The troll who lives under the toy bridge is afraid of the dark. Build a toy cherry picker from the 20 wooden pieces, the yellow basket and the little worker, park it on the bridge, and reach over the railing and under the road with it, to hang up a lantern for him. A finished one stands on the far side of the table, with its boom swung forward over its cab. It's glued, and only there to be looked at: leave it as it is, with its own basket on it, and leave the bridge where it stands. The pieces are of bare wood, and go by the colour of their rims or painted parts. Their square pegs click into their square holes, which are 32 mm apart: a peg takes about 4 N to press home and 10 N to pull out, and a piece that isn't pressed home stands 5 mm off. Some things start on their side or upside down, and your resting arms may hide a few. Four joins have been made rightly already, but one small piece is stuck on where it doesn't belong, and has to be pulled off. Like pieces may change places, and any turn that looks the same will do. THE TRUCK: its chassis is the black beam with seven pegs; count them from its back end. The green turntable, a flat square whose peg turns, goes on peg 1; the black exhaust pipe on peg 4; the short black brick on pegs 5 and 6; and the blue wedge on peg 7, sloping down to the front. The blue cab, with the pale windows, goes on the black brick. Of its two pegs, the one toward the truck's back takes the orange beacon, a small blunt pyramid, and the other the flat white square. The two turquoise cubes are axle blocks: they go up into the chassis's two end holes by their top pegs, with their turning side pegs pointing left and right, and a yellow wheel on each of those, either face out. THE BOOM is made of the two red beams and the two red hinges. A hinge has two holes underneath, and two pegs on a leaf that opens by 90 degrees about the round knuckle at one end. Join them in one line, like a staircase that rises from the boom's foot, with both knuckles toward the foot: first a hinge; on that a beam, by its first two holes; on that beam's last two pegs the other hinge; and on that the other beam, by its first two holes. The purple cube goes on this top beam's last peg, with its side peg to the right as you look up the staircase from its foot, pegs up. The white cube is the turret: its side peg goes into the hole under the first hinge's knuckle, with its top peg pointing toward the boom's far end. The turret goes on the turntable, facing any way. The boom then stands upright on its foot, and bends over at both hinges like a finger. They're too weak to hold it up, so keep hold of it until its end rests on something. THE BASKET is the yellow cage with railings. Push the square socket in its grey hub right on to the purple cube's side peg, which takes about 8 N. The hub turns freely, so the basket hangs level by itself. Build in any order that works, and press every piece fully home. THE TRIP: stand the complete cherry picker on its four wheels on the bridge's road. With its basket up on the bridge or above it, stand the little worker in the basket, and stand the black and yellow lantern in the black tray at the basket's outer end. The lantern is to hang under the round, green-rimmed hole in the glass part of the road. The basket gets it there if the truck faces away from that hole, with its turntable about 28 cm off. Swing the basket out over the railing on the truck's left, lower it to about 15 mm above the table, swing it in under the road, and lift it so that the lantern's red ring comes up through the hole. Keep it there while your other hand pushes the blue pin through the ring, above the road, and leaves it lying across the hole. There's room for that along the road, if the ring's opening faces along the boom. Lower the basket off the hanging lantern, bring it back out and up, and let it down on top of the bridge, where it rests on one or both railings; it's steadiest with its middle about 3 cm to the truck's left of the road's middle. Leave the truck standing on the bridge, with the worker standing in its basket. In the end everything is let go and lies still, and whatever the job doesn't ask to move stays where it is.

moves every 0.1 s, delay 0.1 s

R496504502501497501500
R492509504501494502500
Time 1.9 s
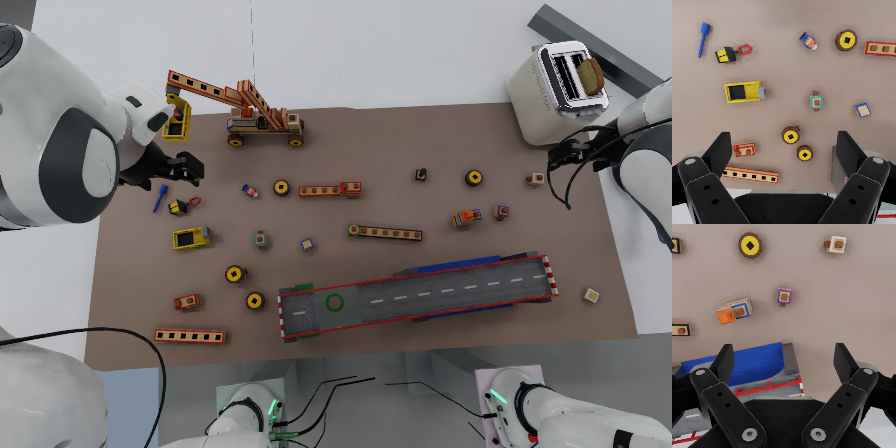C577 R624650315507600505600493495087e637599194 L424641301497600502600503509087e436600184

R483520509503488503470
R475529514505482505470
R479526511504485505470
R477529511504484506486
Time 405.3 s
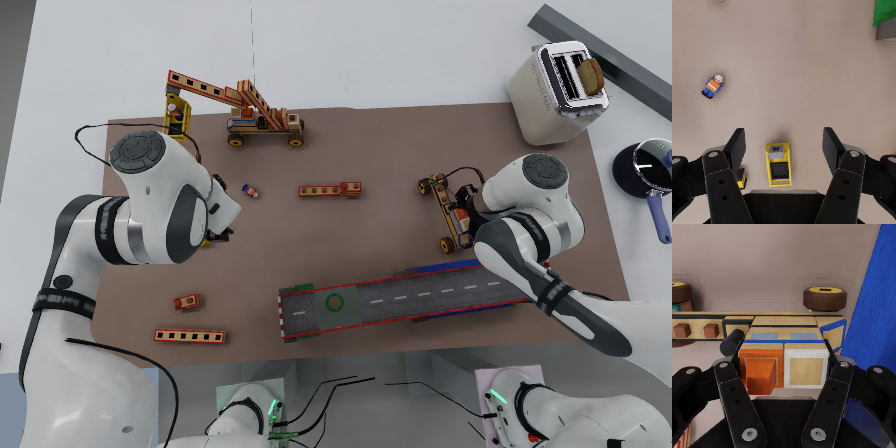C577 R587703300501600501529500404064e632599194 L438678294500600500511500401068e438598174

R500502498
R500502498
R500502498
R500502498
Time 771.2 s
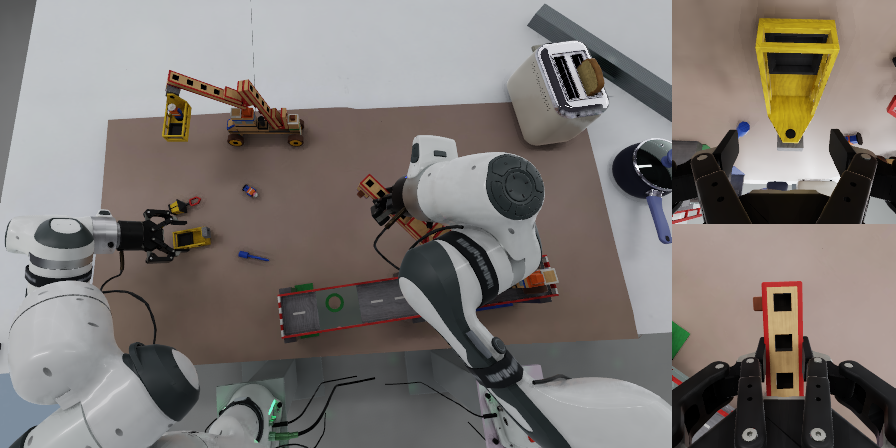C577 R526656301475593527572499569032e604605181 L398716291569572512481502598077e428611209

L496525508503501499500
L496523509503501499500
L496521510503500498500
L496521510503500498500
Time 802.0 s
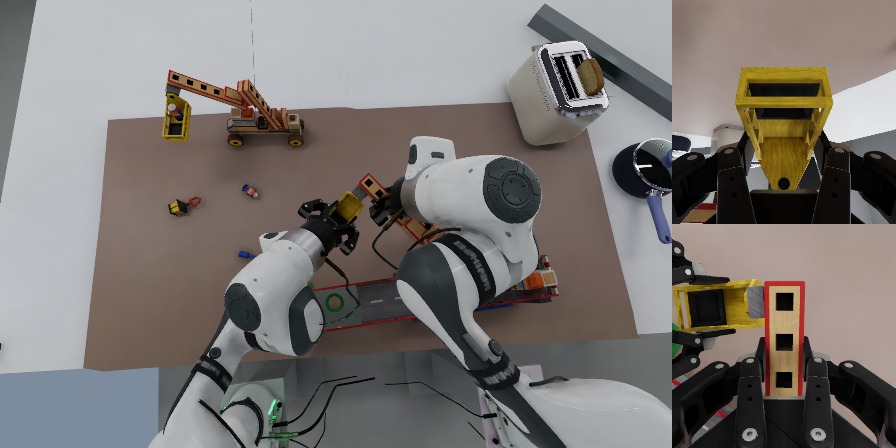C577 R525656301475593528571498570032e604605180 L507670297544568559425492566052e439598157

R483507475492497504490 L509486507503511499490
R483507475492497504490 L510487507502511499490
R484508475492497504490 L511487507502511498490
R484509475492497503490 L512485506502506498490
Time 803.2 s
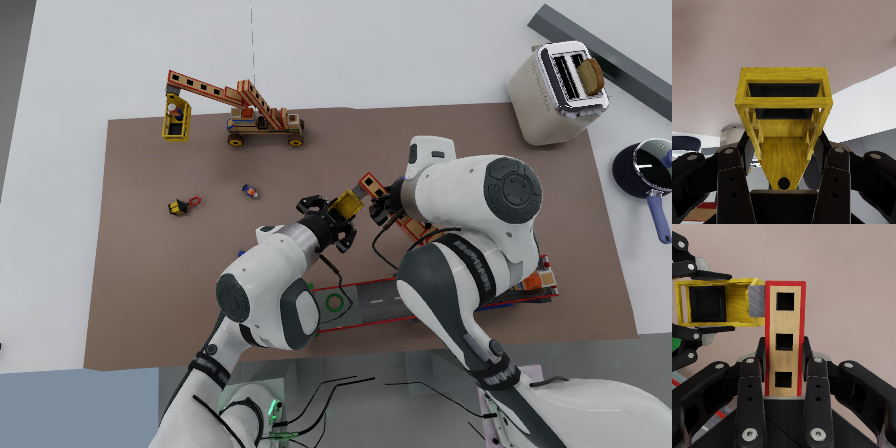C577 R525655301475593528571498570032e604605180 L507669298548567557429491570052e438598159

R497505491496500501490 L505496496500500500490
R499504493496501501490 L504498495
R500503495497501501490 L503499494
R501503496497501501490 L503499494
R502503497497501500490 L502499494
R502503497497501500490 L502499494
R502503497497501500490 L502499494
R502503497497501500490 L502499494
R502503497497501500490 L502499494
R502503497497501500490 L502499494
R502503497497501500490 L502499494
R502503497497501500490 L502499494
R502503497497501500490 L502499494
R502503498497501500490 L501500497
R503503498 L500500499
R503503498 L500500500
R503503498 L500500500500500500522
R503503498 L500500500500500500522
R503503498 L500500500500500500522
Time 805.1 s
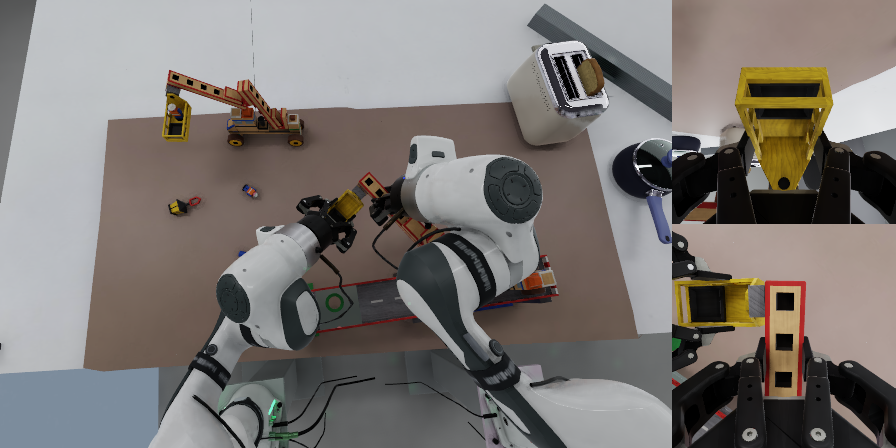C577 R525655301475593528571498570032e604605180 L507669298548567557429491570055e438598159

R504503499 L500501499500500500515
R506501502498502501490 L499502497
R506500504499503501490 L499502496
R505499504 L499501495
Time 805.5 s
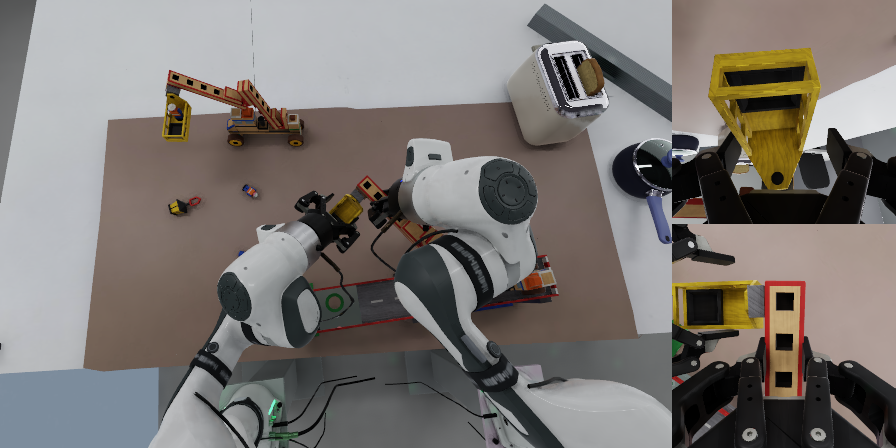C577 R524656300476593527571498571032e603605180 L507669299547567557429491569074e438598160

R504499503 L499501495
R502499501 L499501496
L498501496
L498501496
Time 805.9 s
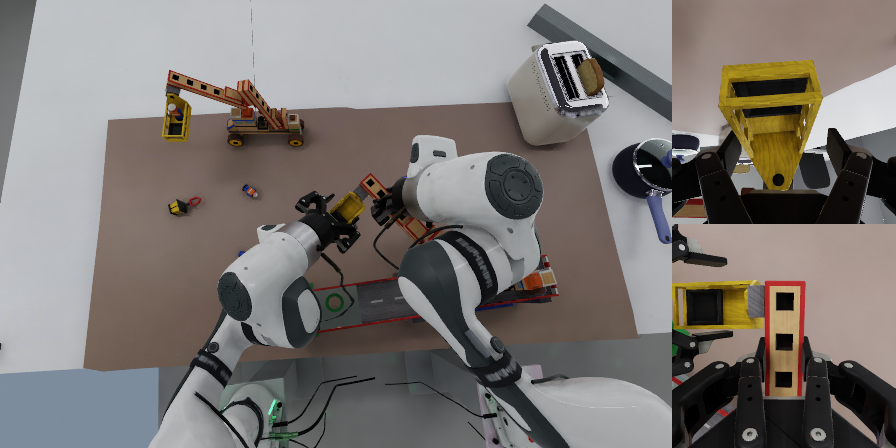C577 R526656301476593526572499569032e604605181 L507669299548567557429492570074e438598160

L498500496
L498499497
L498498497
L498498497
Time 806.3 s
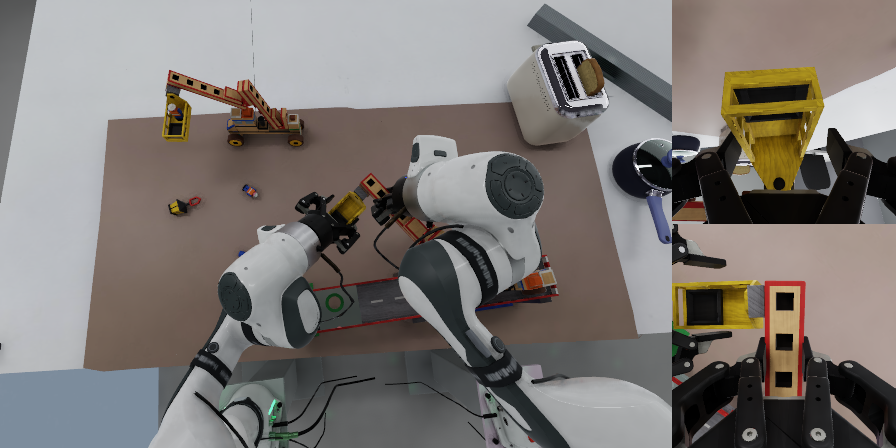C577 R526656301476593526572499569032e604605181 L507670299548567557429492570074e438598160

L498498497
L499498497
L499498498
L499498498
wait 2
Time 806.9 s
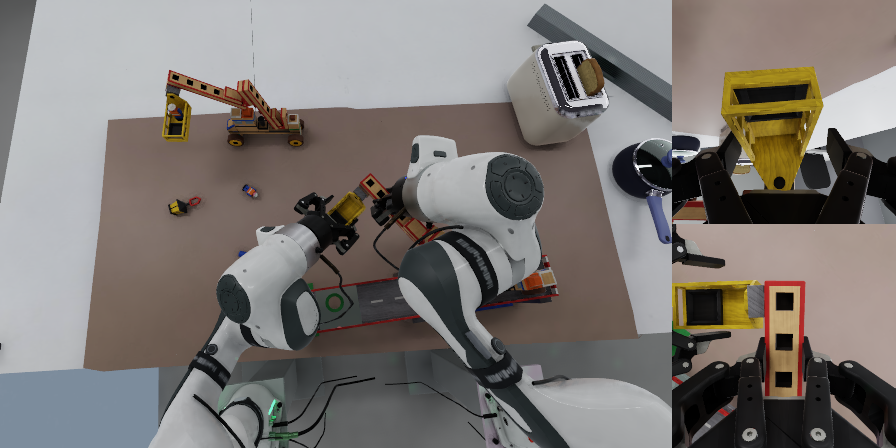C577 R526656301475593526572499569032e604605181 L507669298547567557429491570074e438598159

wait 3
L498497498
L496494495
L490485487
L484477480
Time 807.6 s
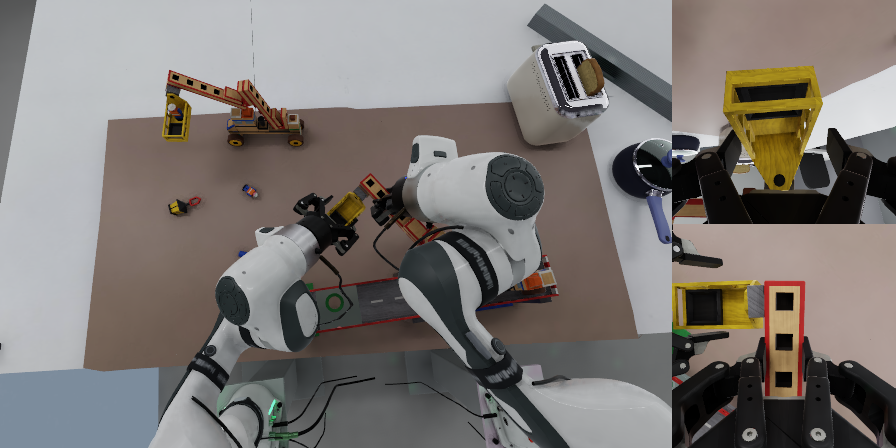C577 R526656301475593526572499569032e604605180 L506668298547567557429491569074e437598157

R498502498499499499490 L479469478499501501500
R497502496499498499490 L476463479
R493504491497495498490 L467467487496501505490
R490505487496493496490 L460474496494502509490
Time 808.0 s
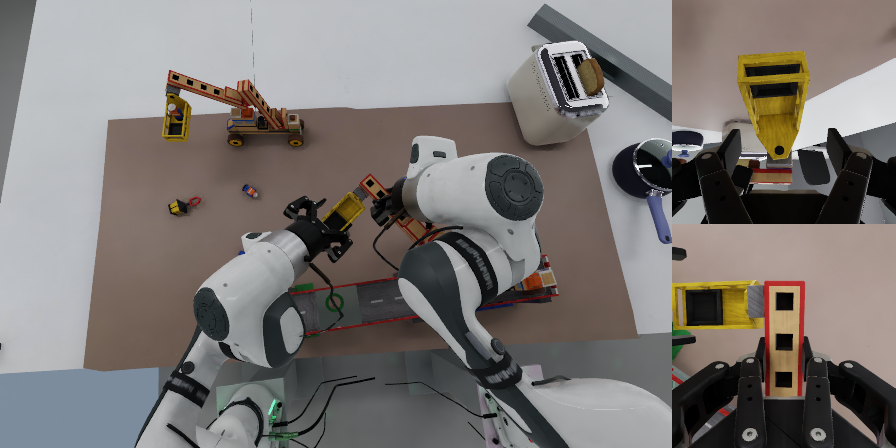C577 R525656300475593526572500569032e604605180 L502659293547567557429491570074e434599149

R492505488496493496490 L466484502494502508490
R493503489495492495490 L464492510493502509500
R495501490495491494490 L463499513492503510500
R494501489495490494490 L458503516490504512500
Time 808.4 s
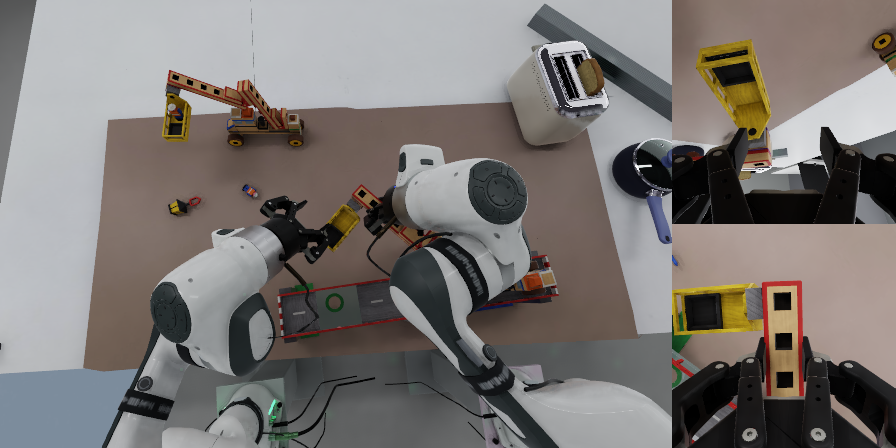C577 R522658296476595521569501573032e603606181 L490655291542575552431489572064e434600143

R495500493497491495490 L468502516492503509500
R495501493497491494490 L469507520492504509500
R495502491497491494490 L468513522492505510500
R494502489497490493490 L463518524491506512500
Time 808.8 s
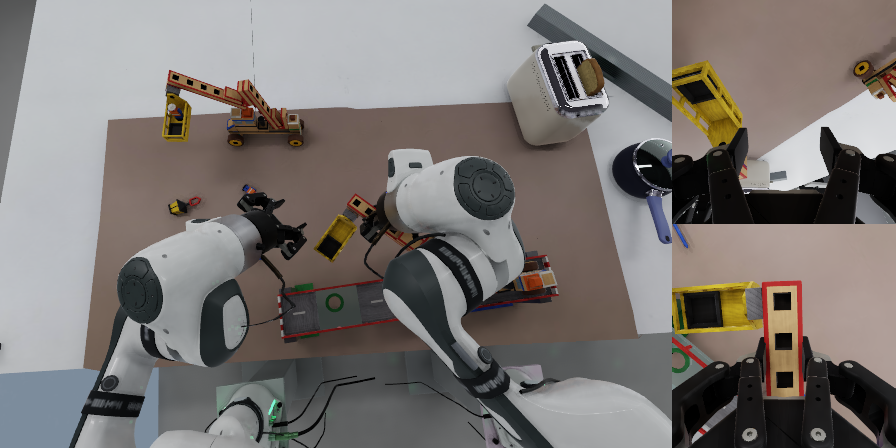C577 R520659291478596516564502577032e602606182 L478656291535582545433488573064e435600145

R496501493498491494490 L470515523492506510500
R496501493497491494490 L470516524492506510500
R496501492497491494490 L468518523492506510500
R496501490497490493490 L463520523491507511500
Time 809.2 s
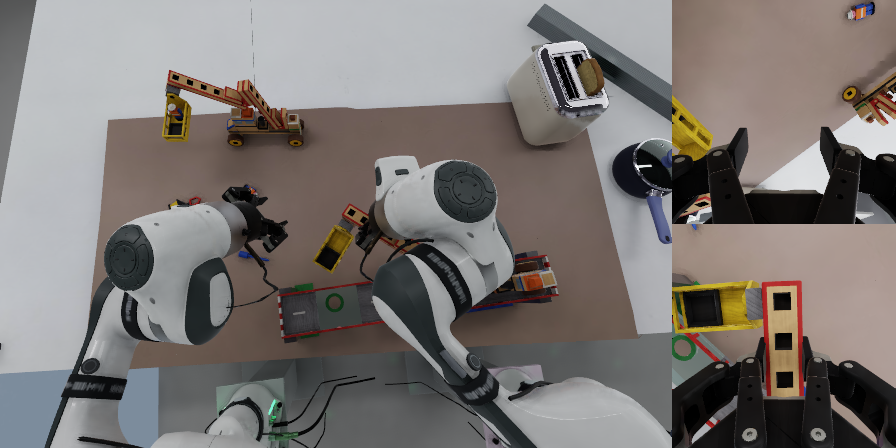C577 R518661287481598512558501581032e600607182 L468660294526589538436486576064e436599150

R497500493498491494490 L470516521492506509500
R497500493498491494490 L468517522492506509500
R497500492497491494490 L466519522491507510500
R497500490497490494490 L461521523490507511500
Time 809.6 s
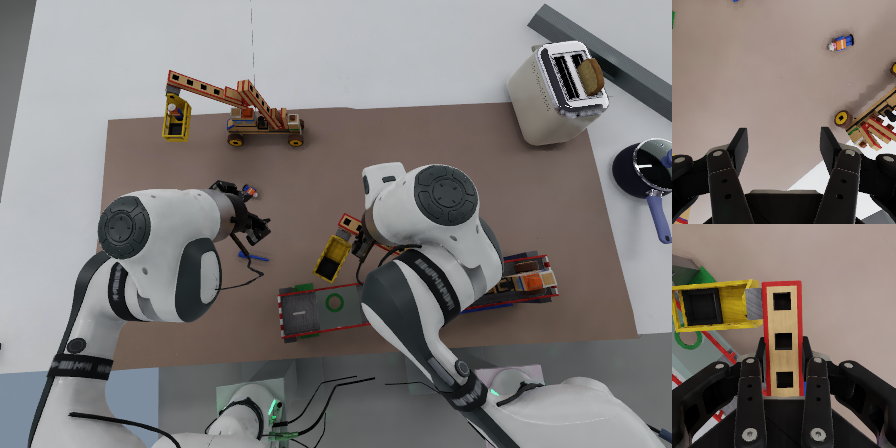C577 R516662283485599508553501585032e598609182 L457665296518593531440486579064e437598156

R498499493498491495490 L469517521492506508500
R498499492498491494490 L469518522492506508500
R498499491498490494490 L466520522491507509500
R498500489497490493490 L461522522490507511500
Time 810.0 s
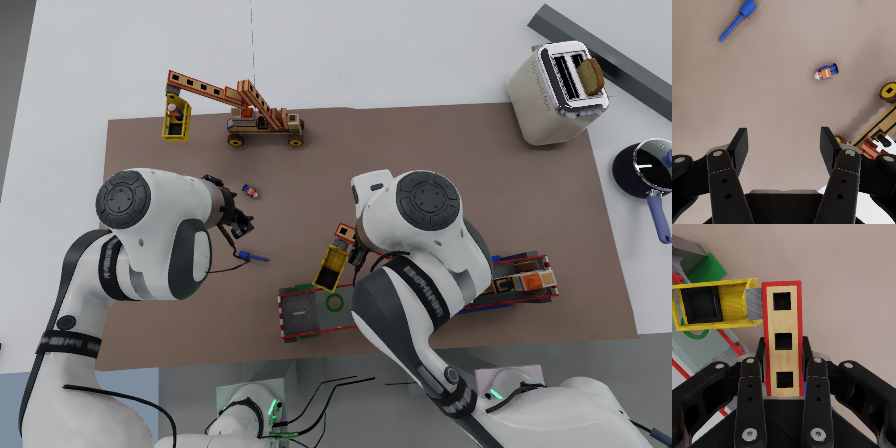C577 R514664279488599505548501588032e597609182 L448670299510596525443486581064e437598162

R499499493498491494490 L469518521492507508500
R500499493498491494490 L468520522491507508500
R500498492499491494490 L465521521490507509500
R500498489498490493490 L460523521489507510500
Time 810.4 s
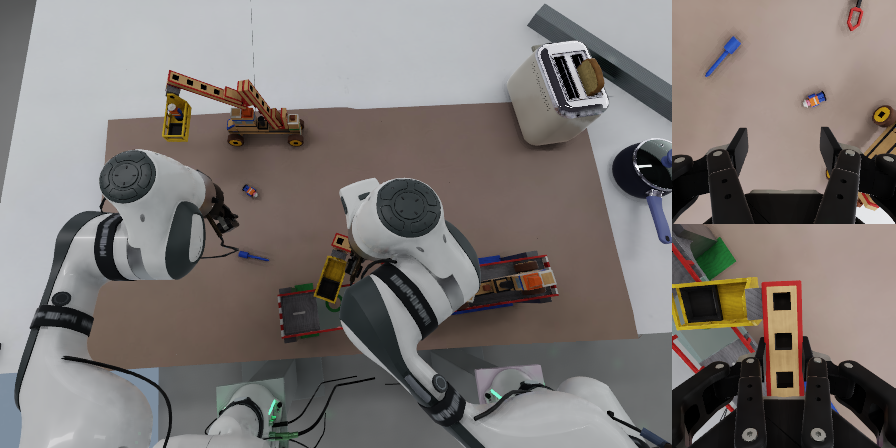C577 R513666274492600502541502591032e595611182 L436676301499599517448486584064e437598170

R501497493499491494490 L468519520491506507500
R501498494499492493490 L467521521491506507500
R502498495500492493490 L465522521490506508500
R502498494500492492490 L460524521489507510500
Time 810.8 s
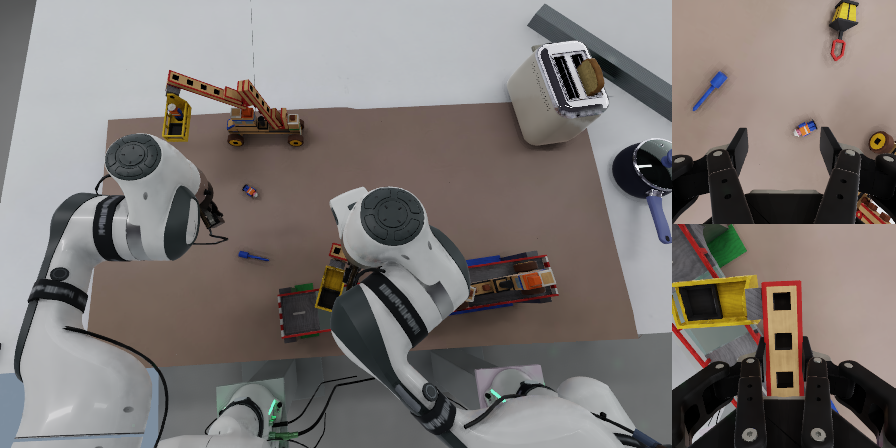C577 R512667270495600499535502594032e594611182 L427680303491599510451487586064e436598177

R503497497500493493490 L468521520491506507500
R504497499500494493490 L467522521490506507500
R505497502500494493490 L464523520490507508500
R505498502500495493490 L459525520489507509500
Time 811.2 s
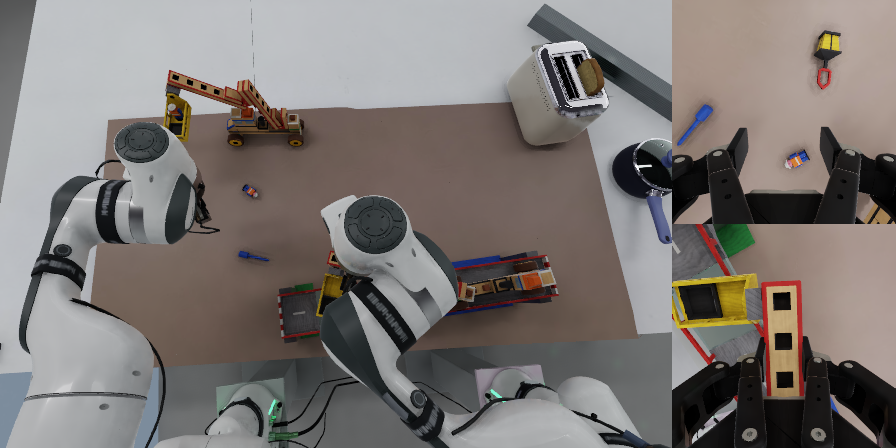C577 R511669267500600497530503595032e592613181 L415685306480598503455488588064e436600185

R506497504500495493490 L468522519490506507500
R506497505501496493490 L467524519490506507500
R506497506501497493490 L464525520489506508500
R506497507500497493490 L459527520488506509500
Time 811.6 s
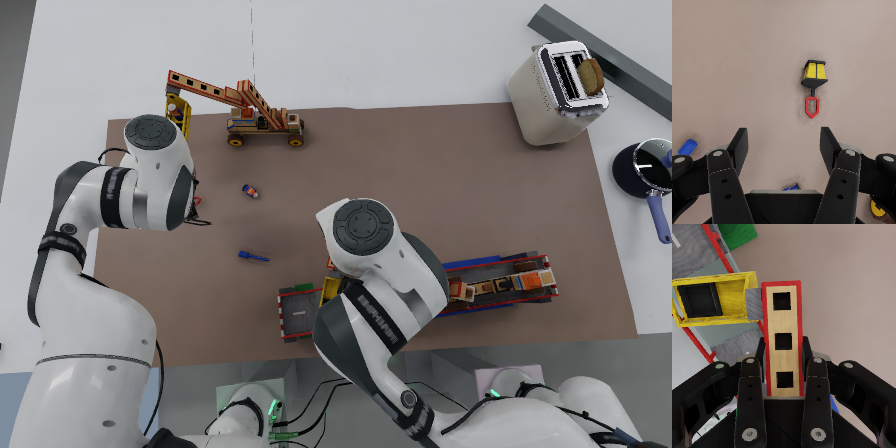C577 R510670266503600496528503596032e590614182 L404690308470595497458490590064e435603193

R506497507500497494490 L466523519490506507500
R505499507500497494490 L466526519490506506500
R505500507500497494490 L464529519489506507500
R505501507500497494490 L462530518489506507500
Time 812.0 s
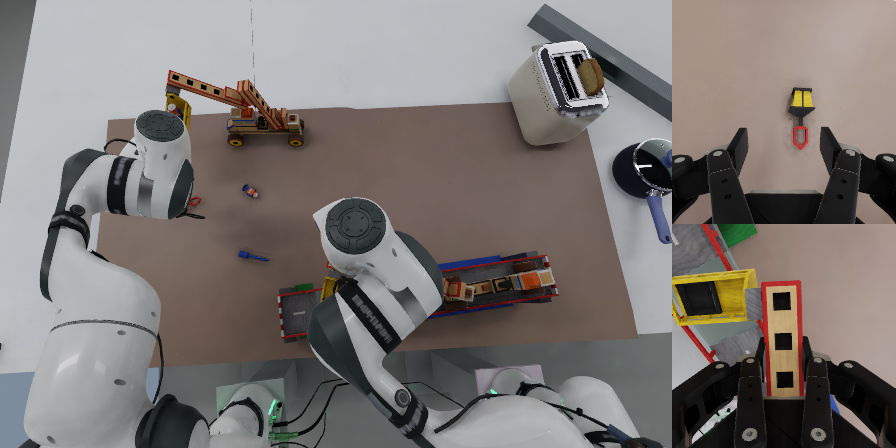C577 R510671266505600496528502596032e589615183 L394695311460591491462493592064e434606201

R505501507500497494490 L468537517490505506500
R505501507500497494490 L475541516491504504500
R505502507500497495490 L482539515492504503500e490522533
R505502507501497495490 L489537514495504501500e491519528
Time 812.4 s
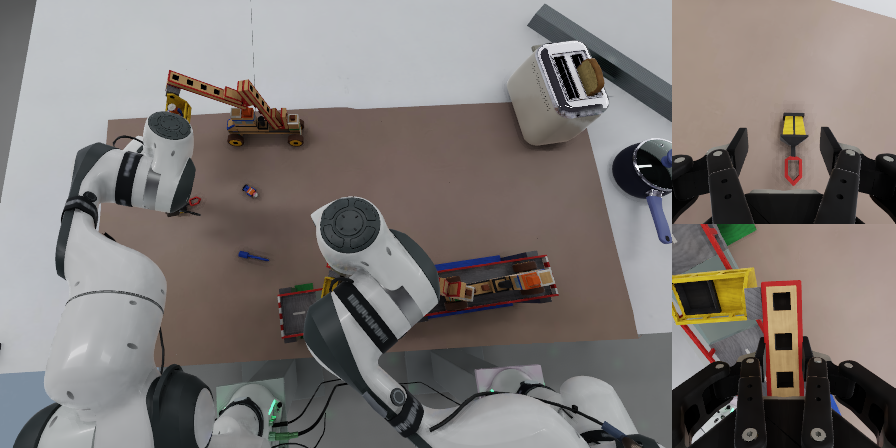C577 R510671266507600496528502596032e588616183 L385703312453587485464496593064e433610208

R505502507501498496490 L494534514497503499500
R505502507501498496490 L497531512498502498500
R505501507501498497490 L498527511
R505501506501498497490 L499525511
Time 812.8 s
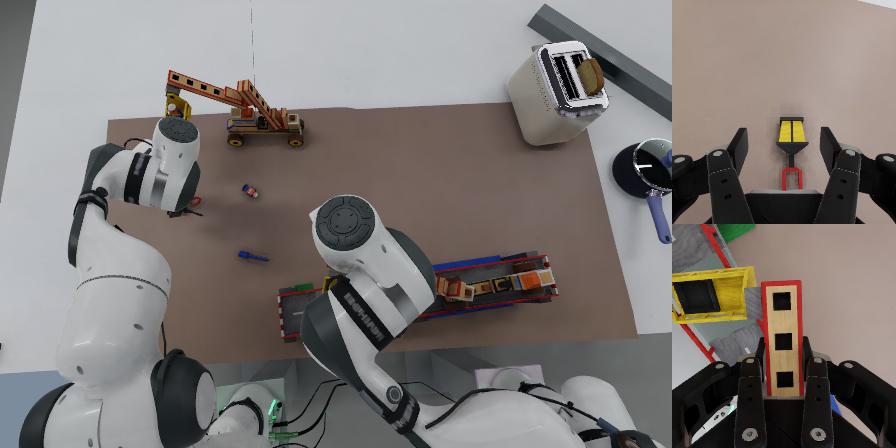C577 R510671266508600495528502596032e587617184 L383709313451586484466499594064e432612211

R505501506501498498490 L499523510
R504501506501498498490 L499524510
R504501506502498498490 L499524509
R504501506502498498490 L499525509
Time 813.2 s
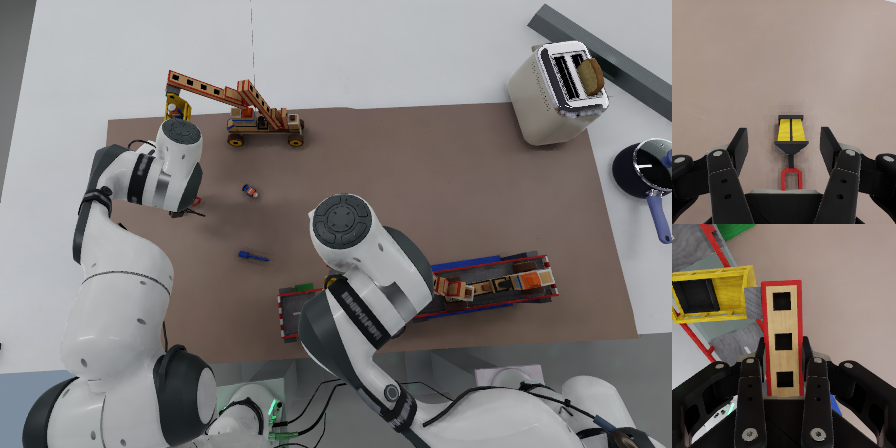C577 R511671266510599495528502596032e586618185 L383712314451586483466499594064e432613213

R504501506502498499490 L499524508
R504501506502498499490 L499522508
R504501506502498499490 L499519507
R504501506502498499490 L500517507
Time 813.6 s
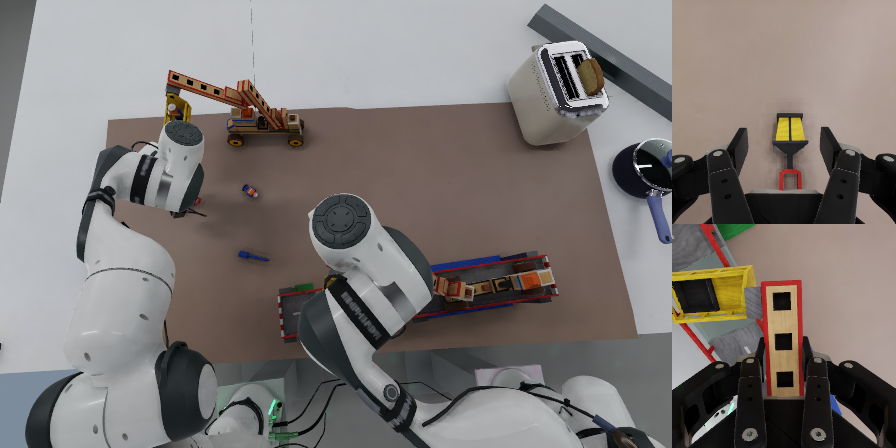C577 R511671266510599495528502596032e586618185 L383714314451586483466499594064e432614214

R504501506502498499490 L500516507
R504501506 L500516507
R504501506 L499515507
R504501506 L498511506
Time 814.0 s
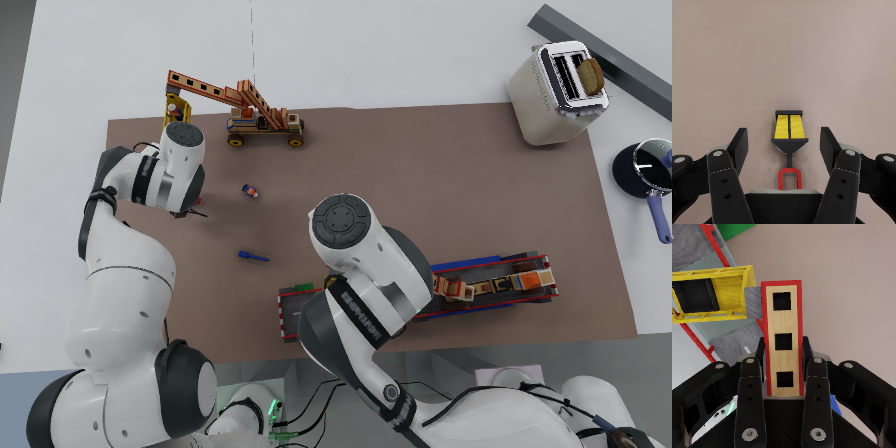C577 R511671266510599495528502596032e586618185 L383716314452586483466499594064e432615215

R504501506 L498505505
R504501506 L499499504
R504501506 L500496503
R504501506 L501496501
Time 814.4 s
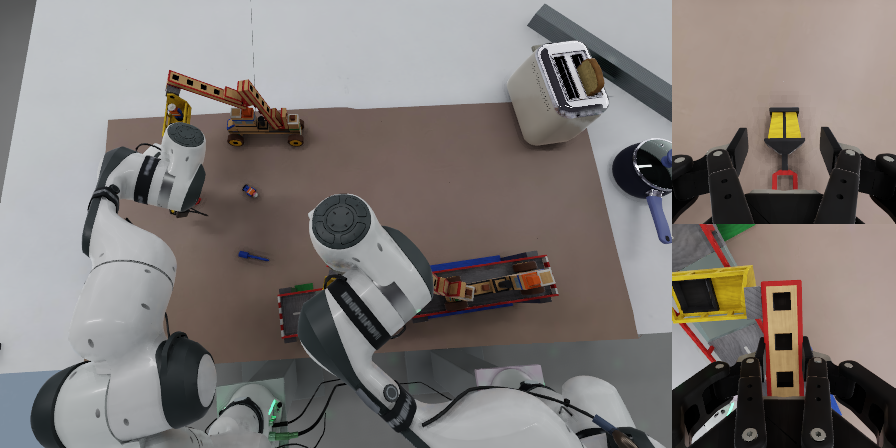C577 R511671266510599495528502596032e586618185 L383719316453586483466500594064e431616216

R504501506 L501497498
R504501506 L501498497
R504501506 L501499496
R504501506 L501499496
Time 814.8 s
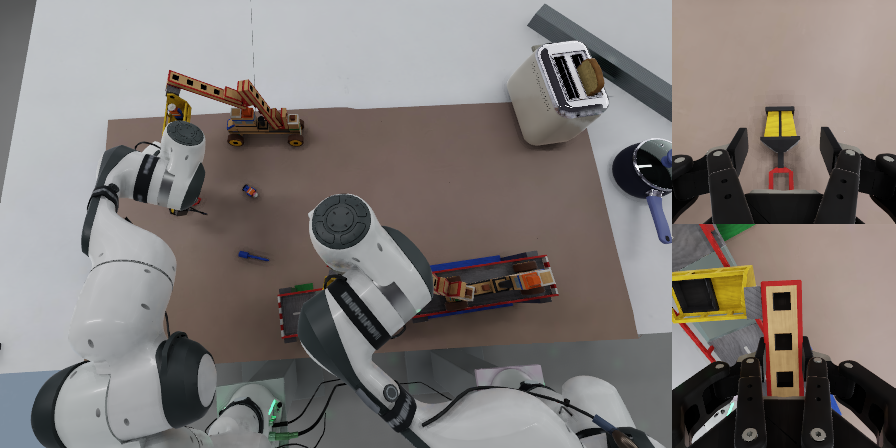C577 R511671266510599495528502596032e586618185 L383718317453587484467499594064e431616217

R504501506 L501499496
R504501506 L501499497
R504501506 L501499498
R504501505 L501499498
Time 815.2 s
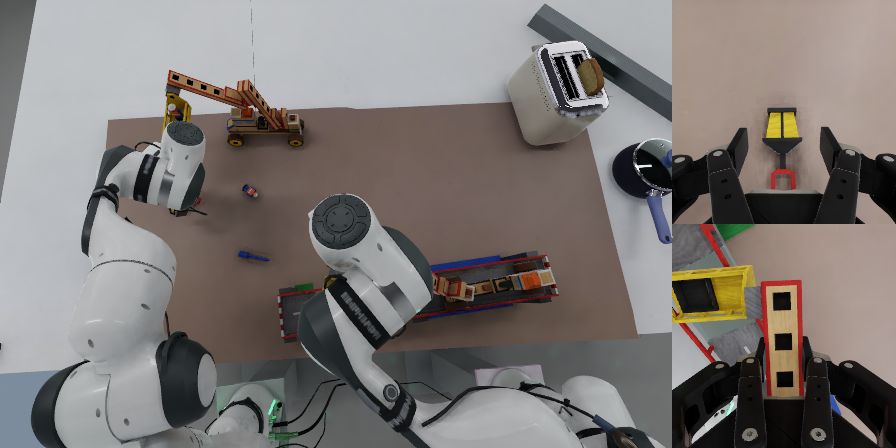C577 R511671266510599495528502596032e586618185 L383718316452586483467500594064e431616217

R504501505
R504501505
R504501505
R504501505
R504501505
R504501505
R504501505501498499536
R504501505501498499536
R504501505501498499536
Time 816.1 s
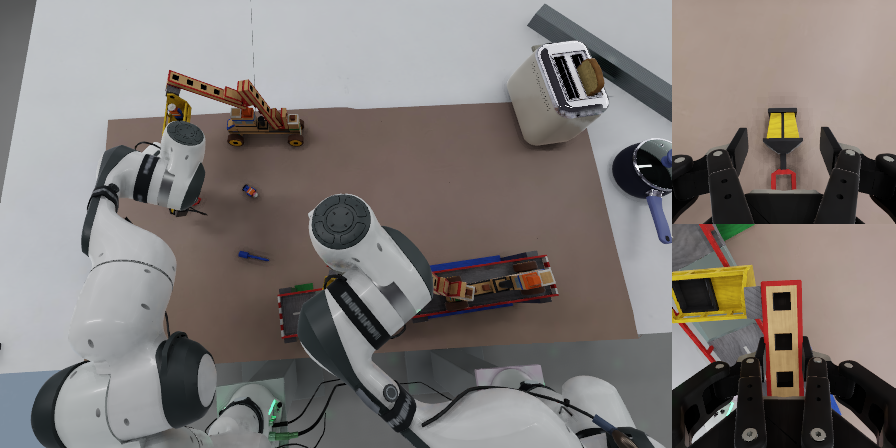C577 R511671266510599495528502596036e586618185 L383718316452586483467500594064e431616217

R503500505501498499528
R502497503501499500515
R500494501
R499493500
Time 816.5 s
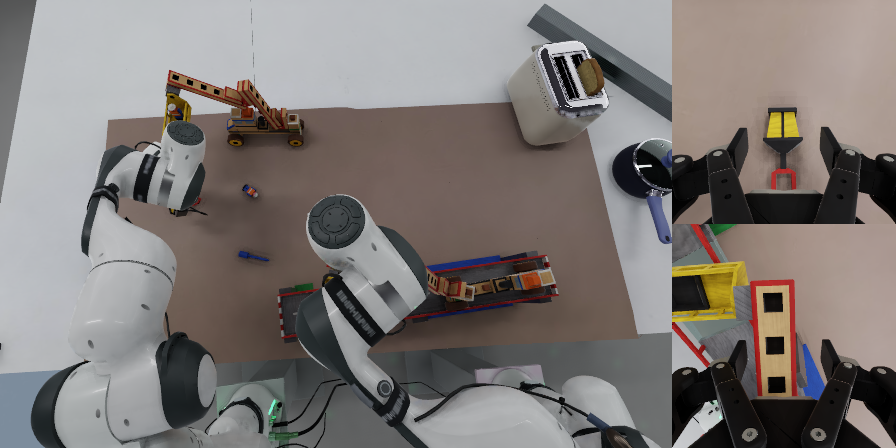C577 R512673268513599496526501596068e585619185 L383718316452586483467500594064e431616216

R499493500
R500493500
R500495499
R500497499
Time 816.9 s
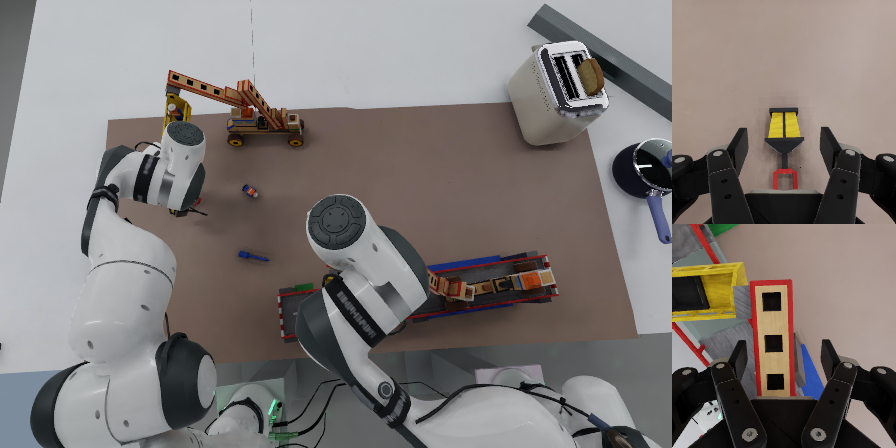C577 R512672268512599497526500597068e585619185 L383718316452586483467500594064e431616216

R500498498
hold
R497500495500500504500
R494501493501500507500
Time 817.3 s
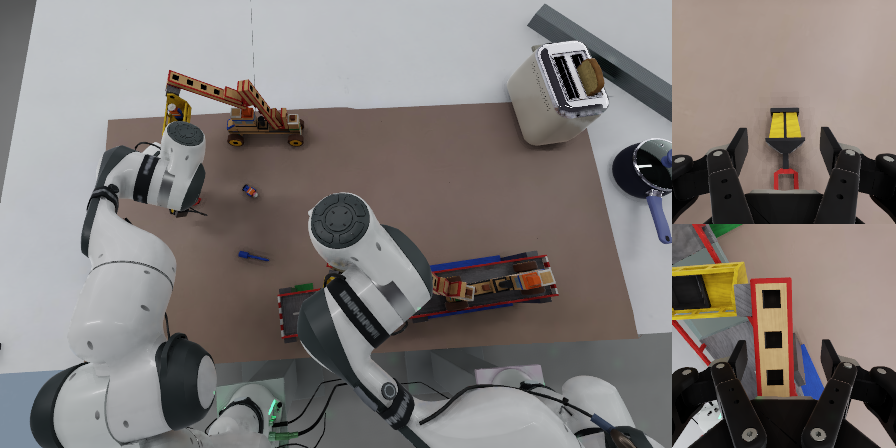C577 R511671268511599497526500597068e586618185 L383718316452586483467500594064e431616216

R488503488501500511500
R484505483501501513500
R482511485499501511500
R482517488498502507500
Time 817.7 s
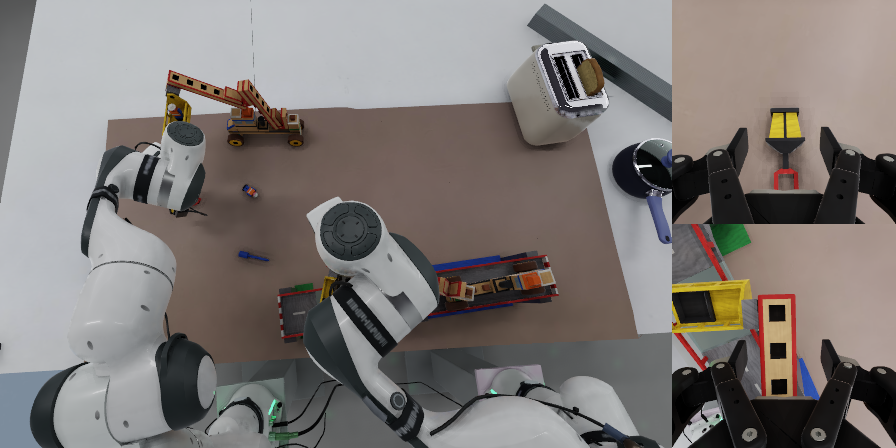C577 R508670268504600501525498597068e588616183 L383718316452586483467500594064e431616216

R487517492497503505500
R488520495497503503500
R490522496498503503500
R491520497498503503500
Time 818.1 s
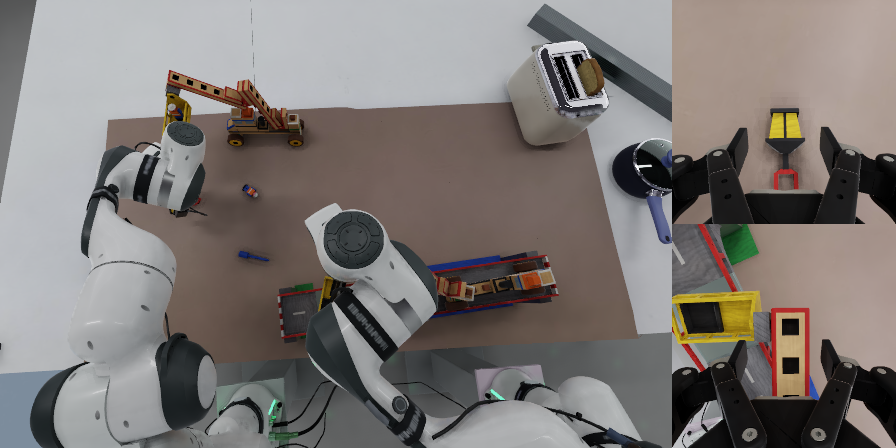C577 R505673266499600501524500597068e589614181 L383718316452586483467500594064e431616216

R492521497498503502500
R492520496498503502500
R492519496499503502500
R492519497499503502500
